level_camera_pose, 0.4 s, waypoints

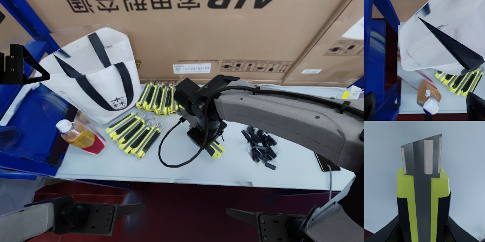R 65 504 175, 4 100 -2, 73 -1 68, 32. L -342 248 232, 4 89 45, 100 -2 -5, 98. Camera 556, -2 90 44, 100 2 0
R516626294504600498573499568032 L415562308504589545600498495098

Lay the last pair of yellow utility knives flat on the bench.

R522625291500600501496499600000
